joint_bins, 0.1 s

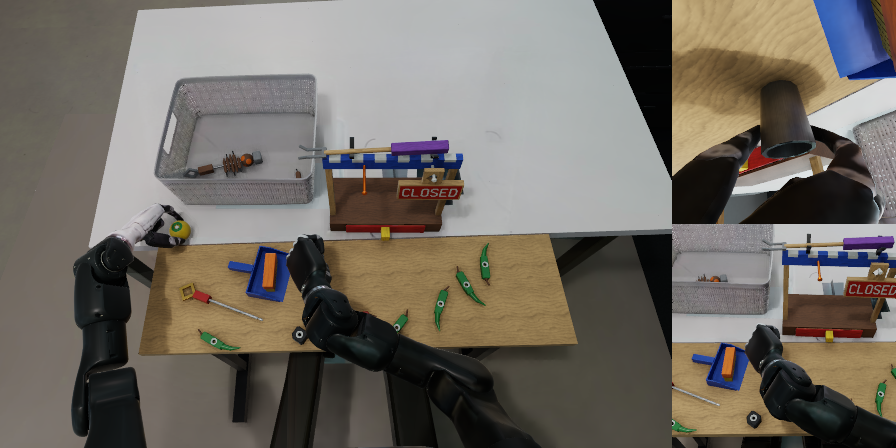R joints -44 2 53 8 -104 6 54, 487 48 36, 51 -29 -81, 66 74 15, 36, tips 2 87 168, 2 141 186, -10 96 122, -27 101 119, -48 106 117. L joints -43 34 1 44 38 2 -38, 582 350 21, 10 -49 -86, 98 20 0, 45, tips -5 95 166, -3 156 173, 7 109 114, 24 112 115, 42 111 114. Camera 146 -12 862, 45 2 -89, -4 -100 -4

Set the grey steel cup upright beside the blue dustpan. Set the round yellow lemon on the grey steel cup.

128 128 128 128 128 128 128 159 128 128 128 128 128 128 128 128 128 128 128 128 128 128 128 128 128 128 128 128 128 128 0 128 128 128 128 128 128 128 128 128 128 128 128 128 128 128
